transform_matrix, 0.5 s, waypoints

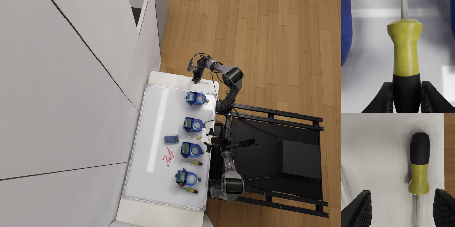R 235 -499 89, 1 4 -100, -14 -99 -4, 46. L 122 -23 96, 34 -10 -93, -2 -99 10, 21. Camera 342 119 1288, 4 -24 -97, -99 -16 0
right matrix: 0.990 -0.139 0.012 0.235 -0.139 -0.990 0.036 -0.499 0.007 -0.037 -0.999 0.089; gripper: 0.046
left matrix: 0.939 -0.021 0.344 0.122 0.014 -0.995 -0.100 -0.023 0.344 0.099 -0.934 0.096; gripper: 0.021

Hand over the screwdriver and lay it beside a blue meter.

right matrix: 0.994 -0.103 -0.035 0.228 -0.102 -0.995 0.017 -0.513 -0.037 -0.013 -0.999 0.074
left matrix: 0.929 -0.045 0.366 0.120 -0.014 -0.996 -0.087 -0.023 0.369 0.075 -0.926 0.075; gripper: 0.000
